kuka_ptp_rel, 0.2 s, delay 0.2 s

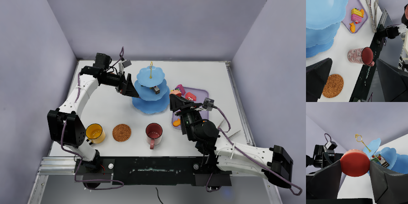R joints 63 51 25 49 48 28, 237 -93 319, 94 21 27, 34 -64 -69, 53. L joints -10 94 87 -53 60 11, 307 102 246, 8 -90 -44, -67 -38 64, 93. Camera -165 19 933, 52 -1 -86, 0 -100 2

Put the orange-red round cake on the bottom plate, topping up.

R: PTP_REL {A1 -0.13, A2 -0.12, A3 -0.19, A4 0.16, A5 -0.36, A6 0.10}
R: GRIP(12.8)
L: PTP_REL {A1 -9.76, A2 2.73, A3 12.17, A4 -7.74, A5 -10.76, A6 -23.26}
